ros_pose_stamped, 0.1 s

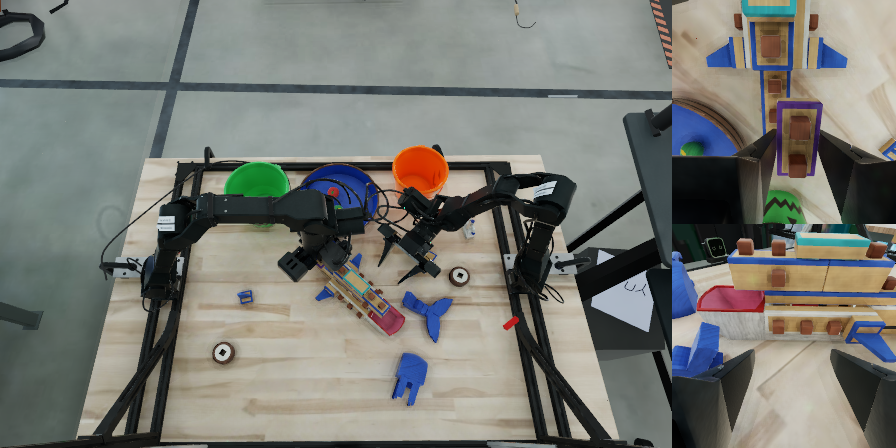R 27 -121 46, -64 64 -42, 70 72 3, 63. L 48 66 118, 0 2 -100, -72 70 1, 31. Camera -297 9 1021, 43 1 -90, -1 -100 -2
right_pose: {position: {x: 0.0274, y: -0.1214, z: 0.0463}, orientation: {x: -0.311, y: -0.783, z: -0.214, w: 0.494}}
right_gripper: {position: 0.0626}
left_pose: {position: {x: 0.0481, y: 0.0662, z: 0.1178}, orientation: {x: -0.388, y: 0.921, z: 0.007, w: 0.004}}
left_gripper: {position: 0.0312}

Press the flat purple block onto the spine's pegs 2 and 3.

right_pose: {position: {x: 0.0272, y: -0.1214, z: 0.0462}, orientation: {x: -0.311, y: -0.783, z: -0.214, w: 0.494}}
right_gripper: {position: 0.0625}
left_pose: {position: {x: 0.0481, y: 0.0626, z: 0.1155}, orientation: {x: -0.389, y: 0.921, z: 0.006, w: 0.003}}
left_gripper: {position: 0.0158}
